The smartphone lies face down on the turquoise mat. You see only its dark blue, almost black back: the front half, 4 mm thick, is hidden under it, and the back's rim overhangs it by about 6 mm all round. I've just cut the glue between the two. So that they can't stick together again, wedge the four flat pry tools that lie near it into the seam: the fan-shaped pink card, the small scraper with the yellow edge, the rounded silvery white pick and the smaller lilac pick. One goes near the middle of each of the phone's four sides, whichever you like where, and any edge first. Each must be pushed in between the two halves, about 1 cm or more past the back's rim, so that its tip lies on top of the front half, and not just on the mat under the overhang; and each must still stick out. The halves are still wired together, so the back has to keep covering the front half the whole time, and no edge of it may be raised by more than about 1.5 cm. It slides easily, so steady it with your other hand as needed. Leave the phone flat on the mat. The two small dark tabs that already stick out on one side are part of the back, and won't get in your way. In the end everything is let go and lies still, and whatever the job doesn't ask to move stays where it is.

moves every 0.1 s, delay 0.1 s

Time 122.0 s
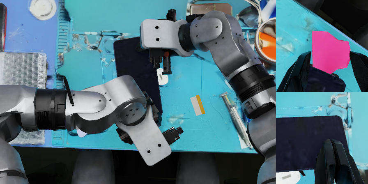C586 R495678286424564497495499600000e549633247 L501678243518592466415497448051e448626253

R502502498
R502502498
R502503498
R502502499
R502502499
R502502498
R502502498
R502502499
R502502498
R502502498
R502502499 L500500500500500500514
R502503499 L500500500500500500505
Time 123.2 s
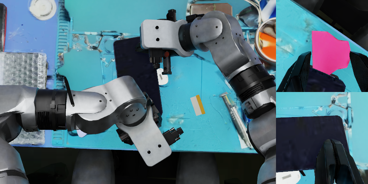C586 R495678286424565497495499600000e549633247 L501678242518592466415497448054e448626253

R502502498
R502502498
R502502499
R502502499
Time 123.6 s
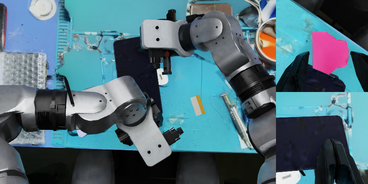C586 R495678286424564497495499600000e549633247 L501678242518592466415497448056e448626253

R502502499
R502502499
R502503499
R502502499
R502502499
R501502499
